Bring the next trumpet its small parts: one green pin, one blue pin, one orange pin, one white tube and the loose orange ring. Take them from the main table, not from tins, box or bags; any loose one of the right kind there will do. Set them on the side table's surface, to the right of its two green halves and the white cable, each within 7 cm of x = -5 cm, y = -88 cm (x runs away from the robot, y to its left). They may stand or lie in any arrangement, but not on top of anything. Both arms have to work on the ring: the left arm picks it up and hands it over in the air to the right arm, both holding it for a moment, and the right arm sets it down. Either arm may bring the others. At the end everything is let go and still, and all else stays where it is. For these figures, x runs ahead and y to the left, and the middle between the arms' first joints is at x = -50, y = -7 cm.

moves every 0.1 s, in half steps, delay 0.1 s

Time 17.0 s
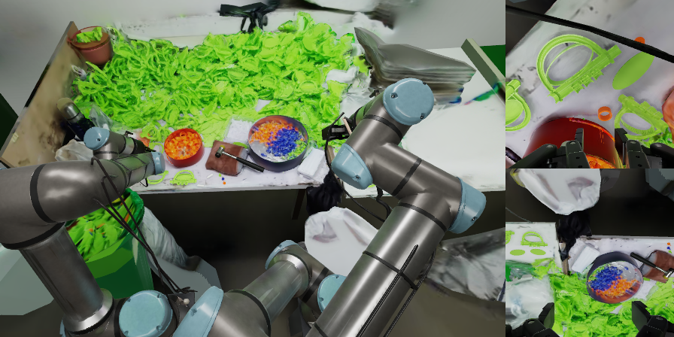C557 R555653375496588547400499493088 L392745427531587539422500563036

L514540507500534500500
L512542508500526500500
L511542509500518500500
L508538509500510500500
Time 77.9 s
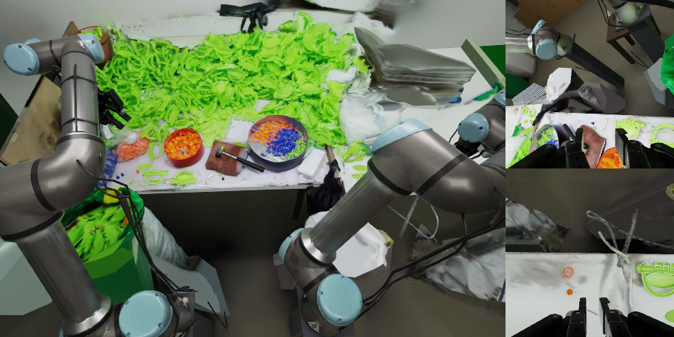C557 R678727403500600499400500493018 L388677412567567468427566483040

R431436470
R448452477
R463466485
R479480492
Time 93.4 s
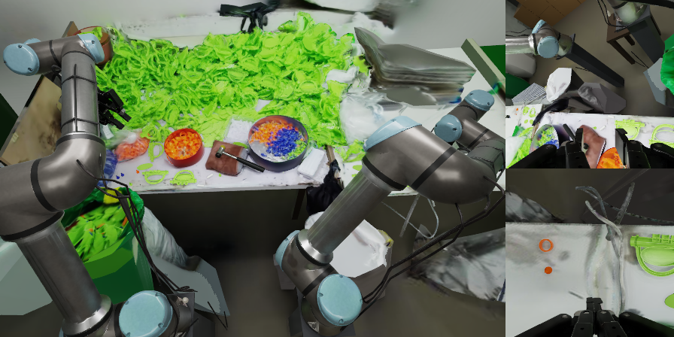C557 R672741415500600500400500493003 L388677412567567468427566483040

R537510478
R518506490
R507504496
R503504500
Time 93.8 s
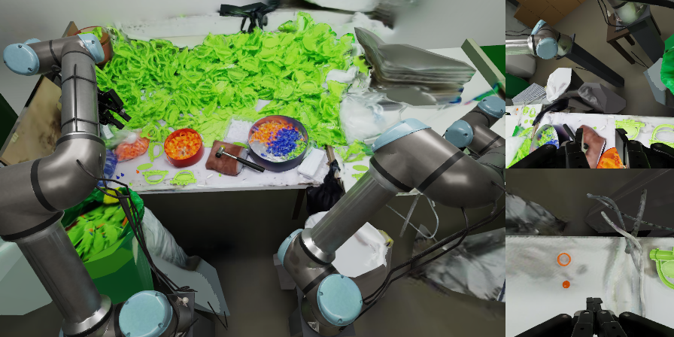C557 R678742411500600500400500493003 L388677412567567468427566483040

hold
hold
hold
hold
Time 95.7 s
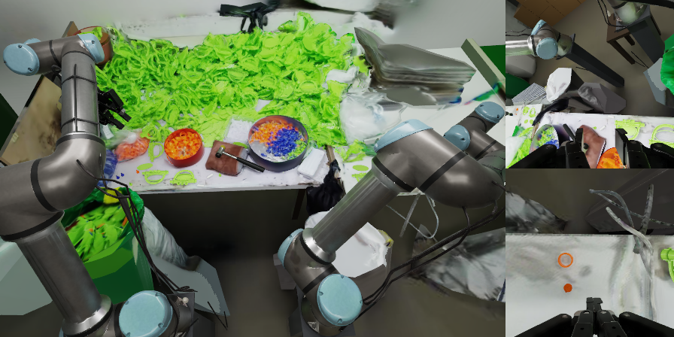C557 R680748411500600501400500493003 L388677412567567468427566483040

R503546497
R501542499
R501536499
R501530499
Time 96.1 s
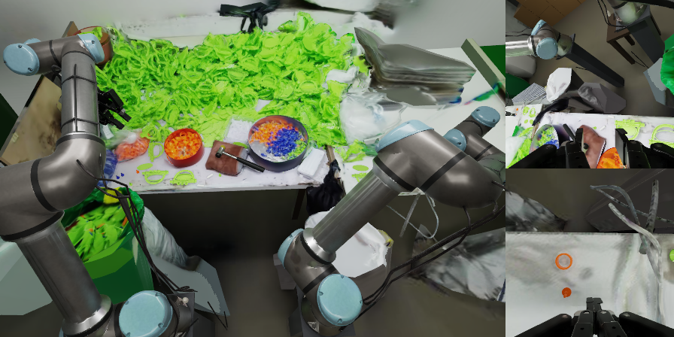C557 R680753411500600501400500493003 L388677412567567468427566483040

R500524497
R500518497
R500514497
R500510497499500501515
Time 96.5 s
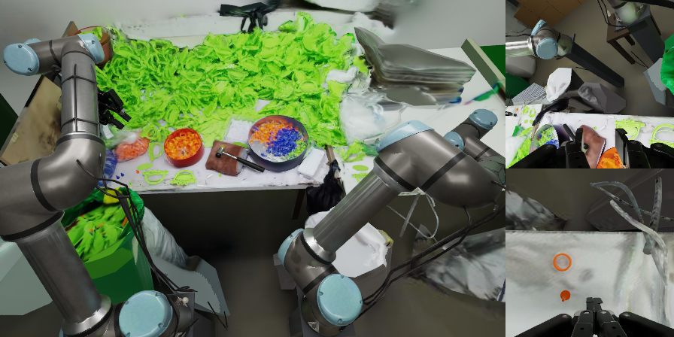C557 R680756411500600501400500493003 L388677412567567468427566483040

R501508499499500501515
R501506499499500501515
R501502499500500500515
hold
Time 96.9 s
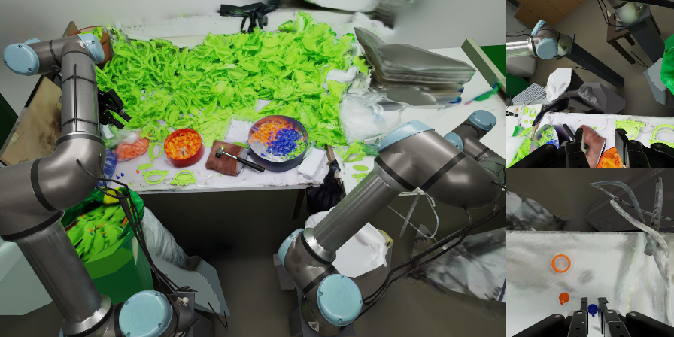C557 R680757411500600500400500493016 L388677412567567468427566483040

hold
hold
hold
hold
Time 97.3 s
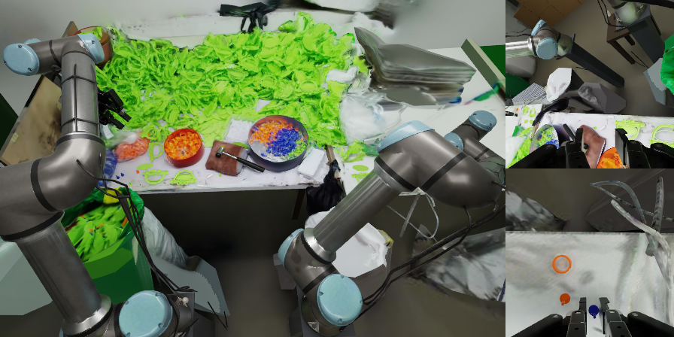C557 R680758411500600500400500493017 L388677412567567468427566483040

hold
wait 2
R499490501
R499482501
R499466501
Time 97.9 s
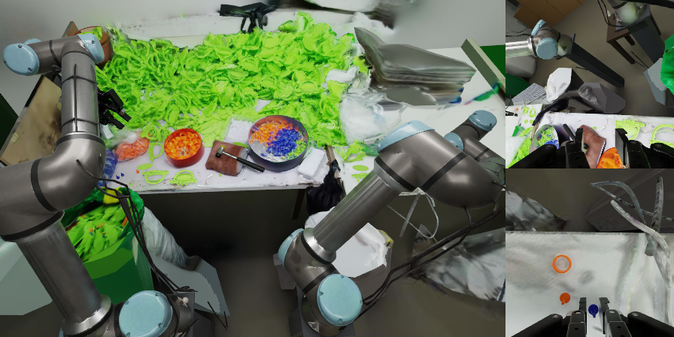C557 R680757411500600500400500493017 L388677412567567468427566483040

R499450501
R497434500
R496422498
R488414495
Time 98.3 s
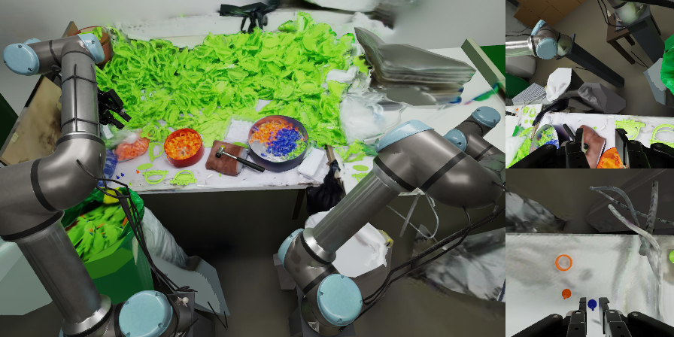C557 R680752411500600500400500493017 L388677412567567468427566483040

R481410493
R472412490
R464414486
R456418483
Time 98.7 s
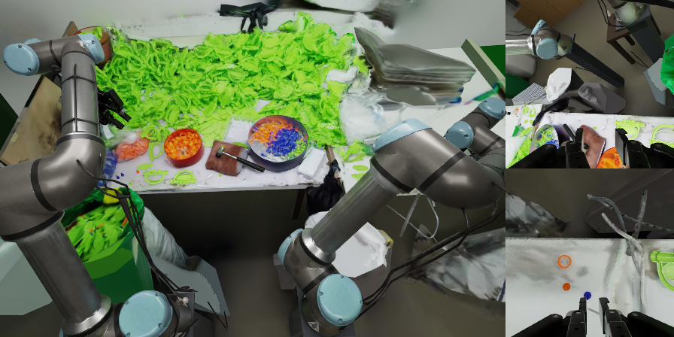C557 R678741410500600501400500493017 L388677412567567468427566483040

R450424480
R445426477
R441430475
R436434473
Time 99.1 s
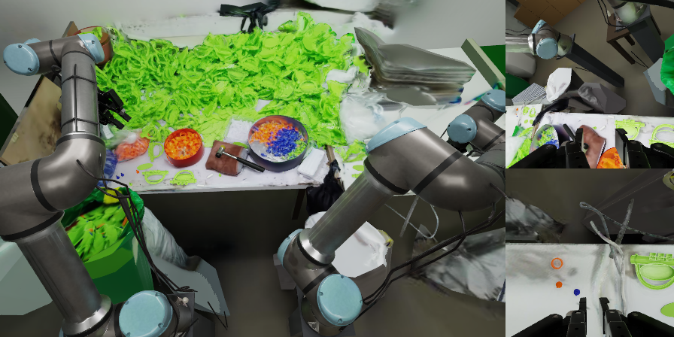C557 R673731407500600501400500493017 L388677412567567468427566483040

R435436472
R432438472
R432440472
R446456478
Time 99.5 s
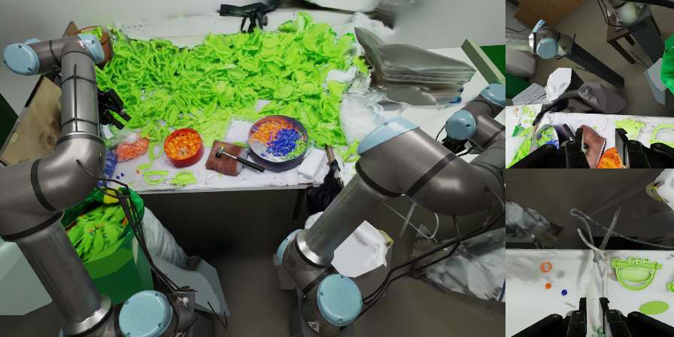C557 R665723404500600501400500493017 L388677412567567468427566483040

R463470485
R479484492
R489494496
R494498500
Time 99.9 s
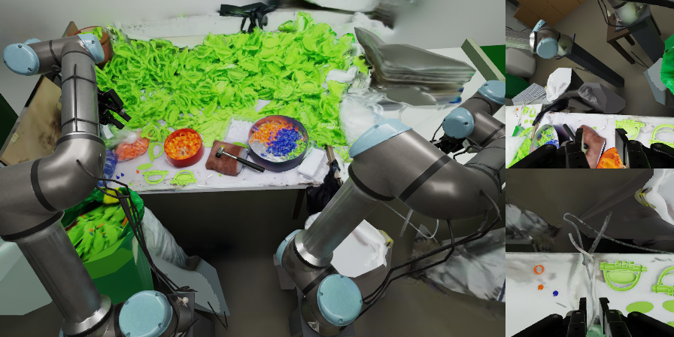C557 R660719402500600501400500493017 L388677412567567468427566483040

hold
hold
hold
hold
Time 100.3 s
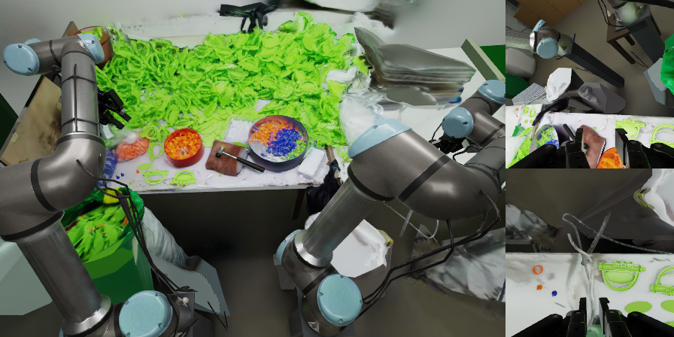C557 R659718402500600500400500493017 L388677412567567468427566483040

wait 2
R494502505
R475504523
R445506549
R404512579500502500500
R357516607500504500500
R310522633500506500500
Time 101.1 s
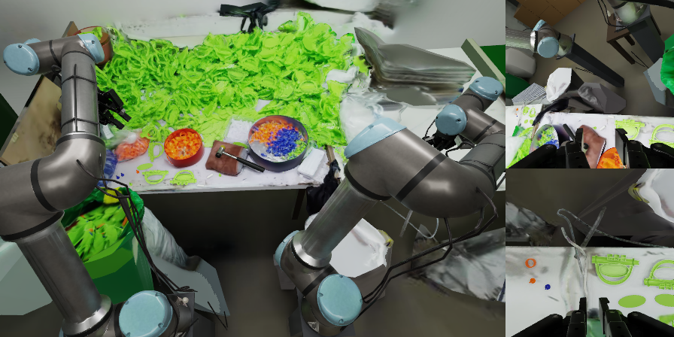C557 R653719407500600501400500494017 L388677412567567468427566483040

R263526648500508500500
R304522617
R272524619499506501500
R235526617497506500500
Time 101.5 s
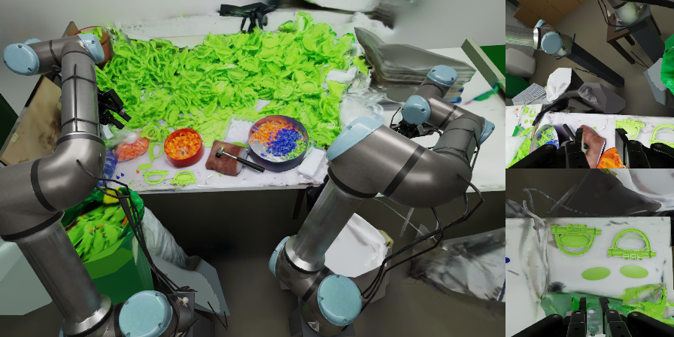C557 R629721423500600501400500496017 L388677412567567468427566483040

R282522591
R235526590499506499500
R303520562
R250524561500506500500
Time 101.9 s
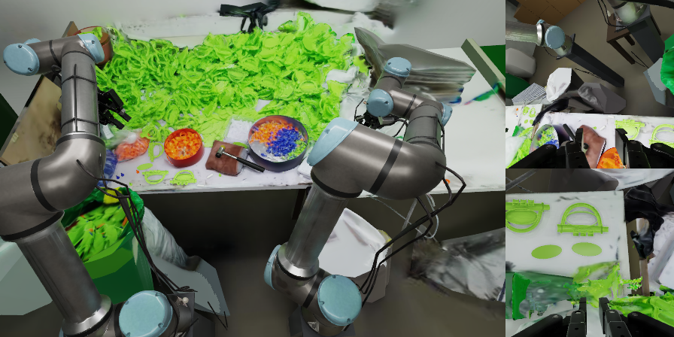C557 R601724436500600500400500499017 L388677412567567468427566483040

R199528552500508500500
R248524538
R202528526500506500500
R278522512
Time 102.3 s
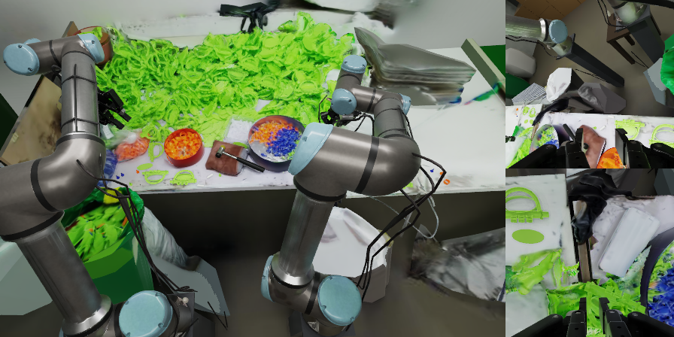C557 R570726443500600500400500501017 L388677412567567468427566483040

R232524496500506500500
R298520492
R248524474500506500500
R211526454500506500500
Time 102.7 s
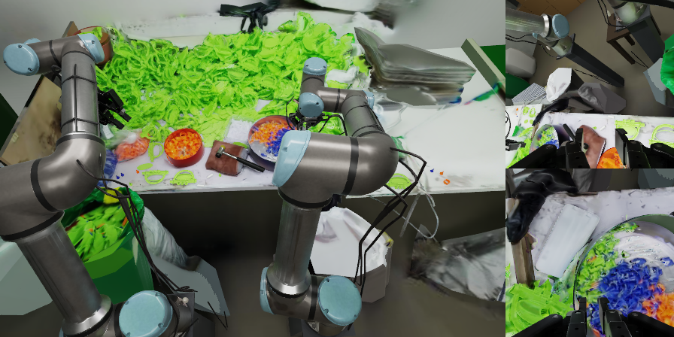C557 R540729443500600500400500504017 L388677412567567468427566483040

R260522458
R235524435500506500500
R228526415500506500500
R285522429
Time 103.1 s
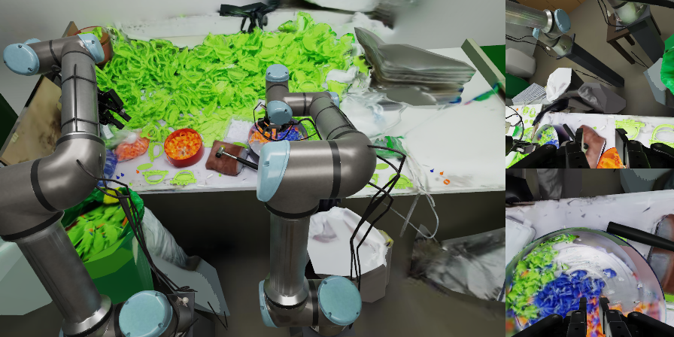C557 R509731438500600500400500506017 L388677412567567468427566483040

R277522411500506500500
R284522400500506500500
R286522390500506500500
R303520389
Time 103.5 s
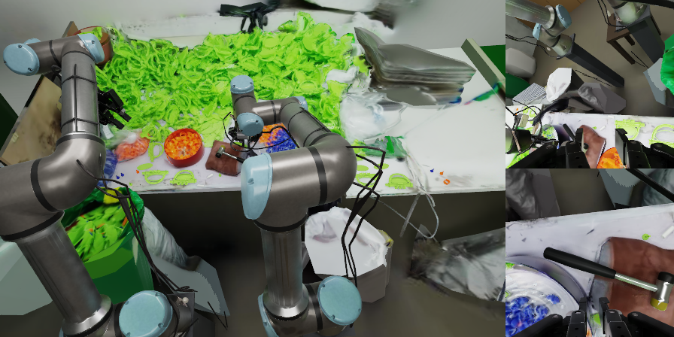C557 R481734428500600500400500508017 L388677412567567468427566483040

R335518401
R379514423500504500500
R424510450
R458508470
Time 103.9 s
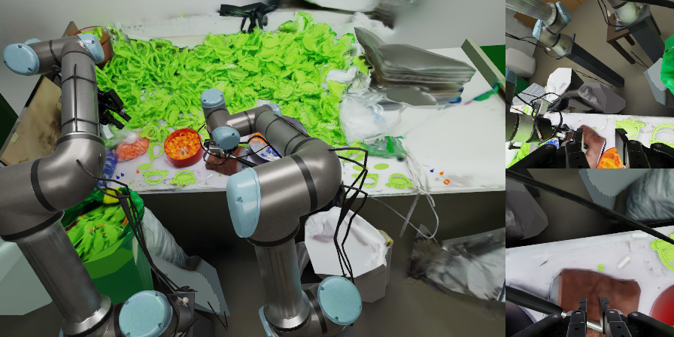C557 R460735417500600500401500510017 L388677412567567468427566483040

R478506484
R491504492
R496504496
hold
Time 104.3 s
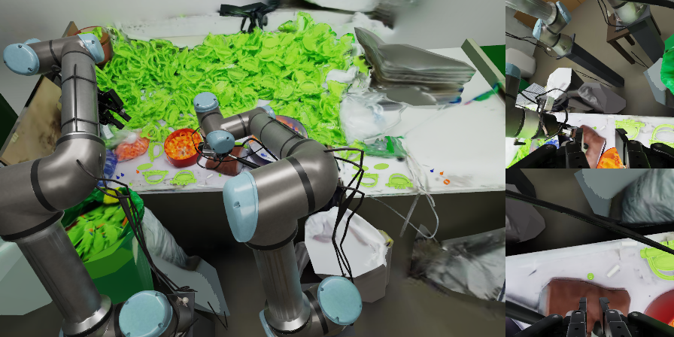C557 R456736414500600500401500511017 L388677412567567468427566483040

hold
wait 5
R499506493500504500500
R498514483500510500500
R497522479500514500500
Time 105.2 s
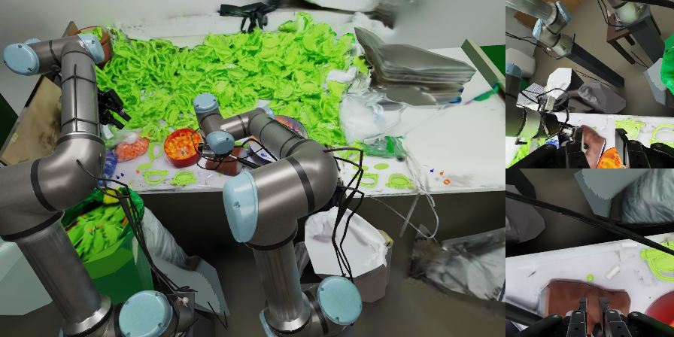C557 R456737413500600500401500511017 L388677412567567468427566483040

R496528474500518500500
R494532476500520500500
R494536478500520500500
R495538483500520500500
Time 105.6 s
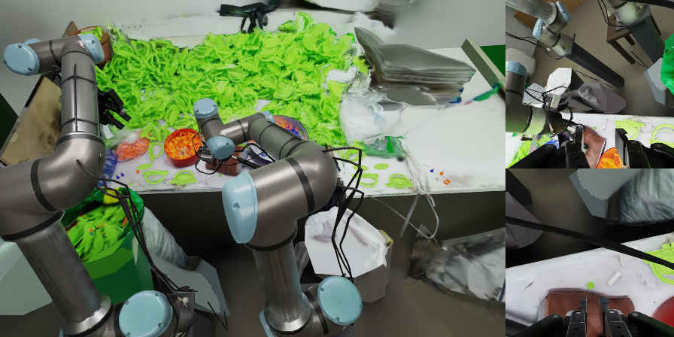C557 R456740411500600500402500518017 L388677412567567468427566483040

R497544484500520500500
R498546489500520500500
R498546491500520500500
R499546493500522500500
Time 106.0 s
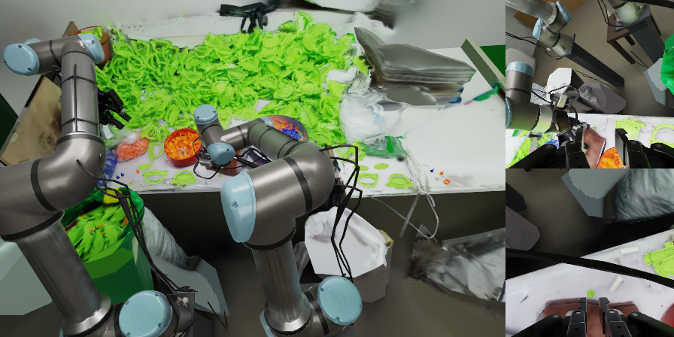C557 R455745409500600500404500526017 L388677412567567468427566483040

R499546496500522500500
R500546497500516500500
R499548499500510500500
R499542499
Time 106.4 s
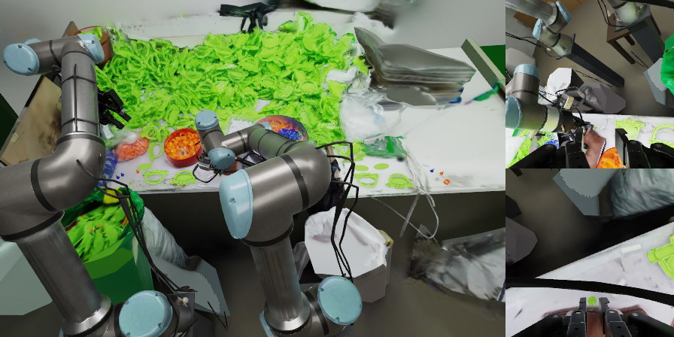C557 R455751408500600500406500534017 L388677412567567468427566483040

R499536499
R499528499
R500520500
R500512500500502500483
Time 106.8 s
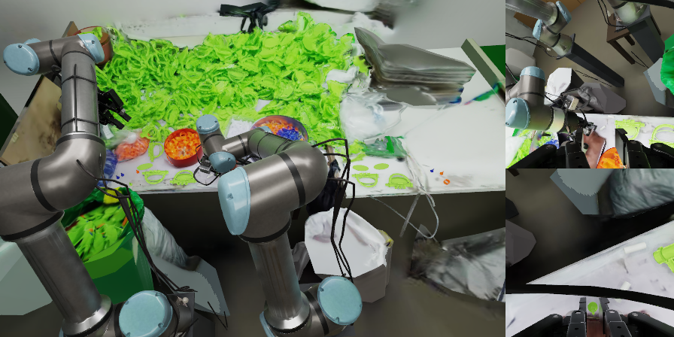C557 R455755408500600500407500536017 L388677412567567468427566483040

R500508500500500500483
R500504500500500500483
hold
hold
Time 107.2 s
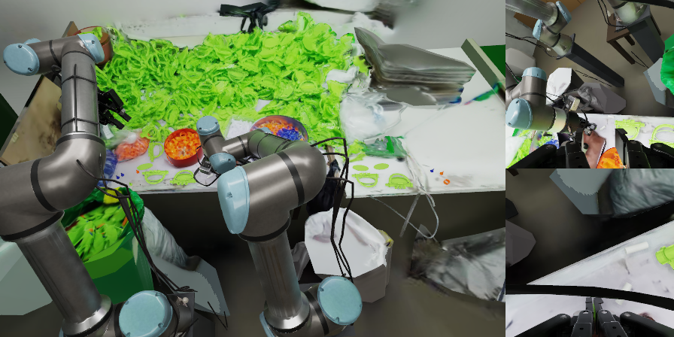C557 R455756408500600500407500536003 L388677412567567468427566483040

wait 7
R500490500
R500482500
R500464500
R500446500
R501426501501496501498
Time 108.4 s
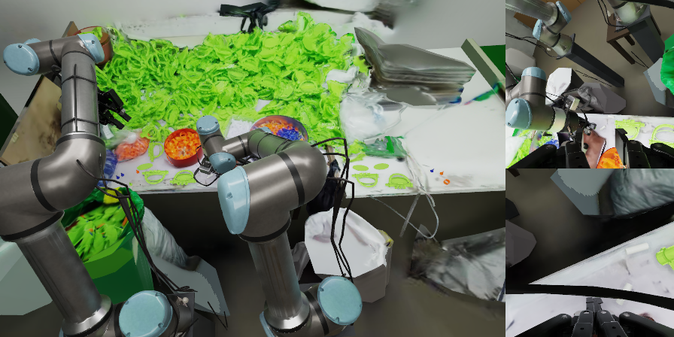C557 R456755408500600500407501536003 L388677412567567468427566483040

R506414500501490501498
R511408498501484501498
R517404498500480500498
R526404496500478500498
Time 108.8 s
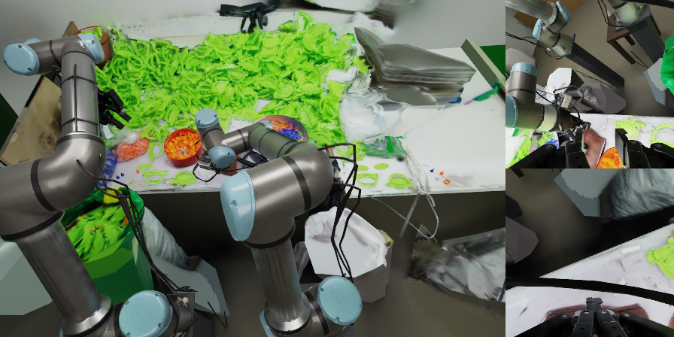C557 R456746408500600500405500532003 L388677412567567468427566483040

R534404494500476500498
R543408491500476500498
R550410490501476501498
R557416489501476501498
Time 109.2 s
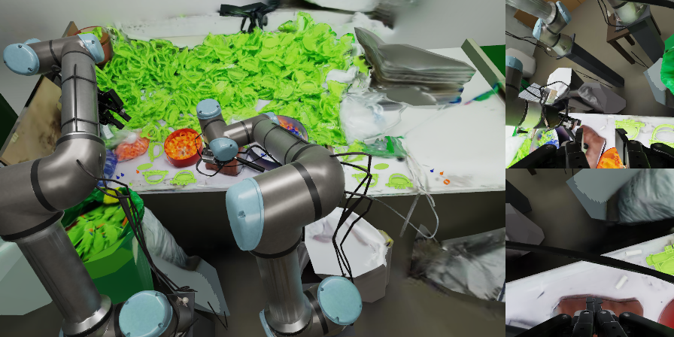C557 R460736407500600500403500523003 L388677412567567468427566483040

R562420485501476501498
R565424486500476500498
R566426484500478500498
R569428484500478500498
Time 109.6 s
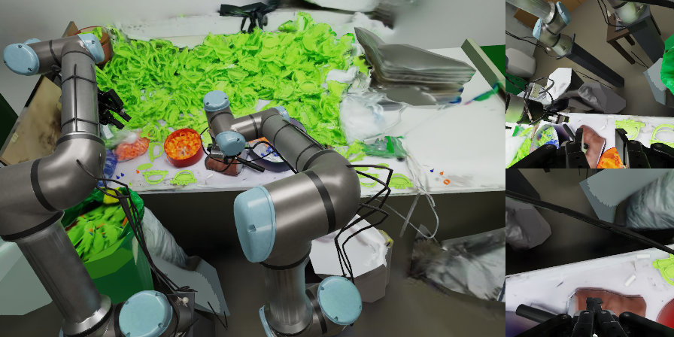C557 R467726405500600500401500513003 L388677412567567468427566483040

R570430483500478500498
R555446486500482500498
R539462490500488500498
R522478494500492500498
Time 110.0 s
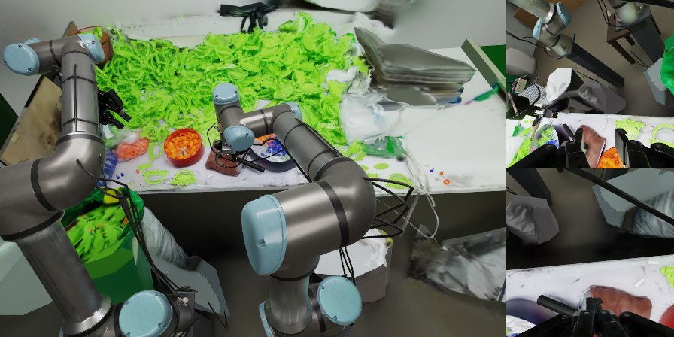C557 R475719404500600500400500504003 L388677412567567468427566483040

R511488498
R506492498
R504494499
R501496499
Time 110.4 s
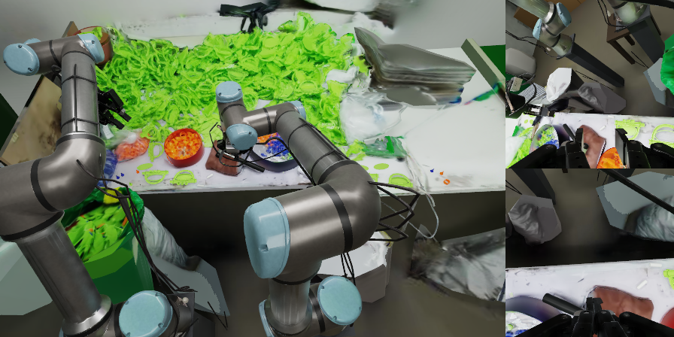C557 R477717403500600500400500502003 L388677412567567468427566483040

hold
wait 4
R507502507
R529504527
R565510555
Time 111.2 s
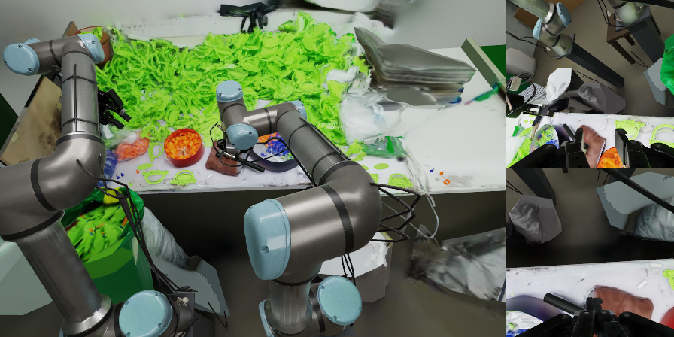C557 R477716403500600500400500502003 L388677412567567468427566483040

R614514589
R666522618500498500498
R721528641
R687524615
